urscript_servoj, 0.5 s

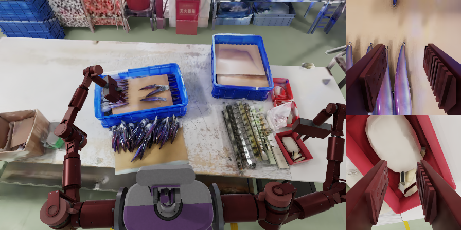R joints 154 -16 -122 -68 69 117 4, 412 -769 122, 0 -1 -100, -33 -94 1, 24. L joints 1 76 -14 -27 -103 83 67, 747 292 153, 10 -47 -88, -98 -19 0, 31. Camera -144 -26 1221, 57 0 -82, -3 -100 -2
servoj([2.6887, -0.2720, -2.1329, -1.1886, 1.2105, 2.0382, 0.0736]) # right
rq_move(189) # right
servoj([0.0260, 1.3326, -0.2527, -0.4663, -1.7942, 1.4520, 1.1683]) # left
rq_move(169) # left

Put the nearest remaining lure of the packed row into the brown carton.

servoj([0.0465, 1.3178, -0.2576, -0.4942, -1.7826, 1.4292, 1.1492]) # left
rq_move(172) # left
